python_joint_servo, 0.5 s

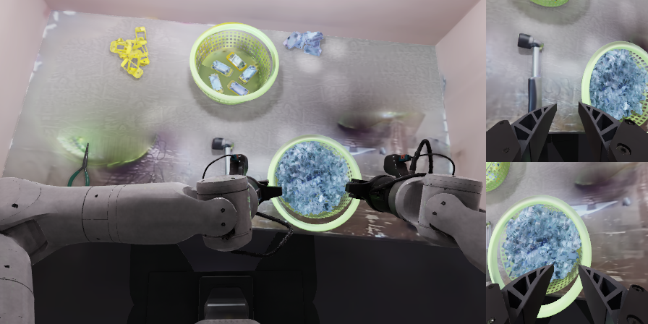R joints 0 5 -36 -126 118 27 -33, 296 -289 126, 32 19 -93, -10 -97 -23, 34. L joints 40 -64 -3 -117 -123 -4 79, 303 -54 122, 32 -22 -92, 3 -97 25, 40. Camera 150 1 869, 27 -5 -96, -1 -100 4
right.servo_j([0.008, 0.087, -0.624, -2.198, 2.064, 0.474, -0.576])
right.gripper.move(0.034)
left.servo_j([0.703, -1.115, -0.058, -2.050, -2.141, -0.075, 1.382])
left.gripper.move(0.040)

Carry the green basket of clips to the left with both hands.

right.servo_j([0.006, 0.133, -0.618, -2.184, 2.026, 0.510, -0.523])
right.gripper.move(0.032)
left.servo_j([0.642, -1.150, 0.001, -2.034, -2.174, -0.136, 1.368])
left.gripper.move(0.039)
